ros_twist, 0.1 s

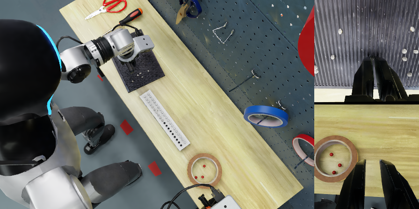R 264 -324 102, 70 7 -71, 10 -99 -1, 17. L 279 185 18, 11 0 -99, -7 -100 -1, 5. Camera 144 -193 873, 15 23 -96, 85 -53 0

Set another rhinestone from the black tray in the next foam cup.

right_twist: {linear: {x: 0.000, y: 0.000, z: 0.000}, angular: {x: 0.00, y: 0.00, z: 0.00}}
right_gripper: {position: 0.017}
left_twist: {linear: {x: 0.002, y: 0.004, z: 0.062}, angular: {x: 0.00, y: 0.00, z: 0.00}}
left_gripper: {position: 0.000}
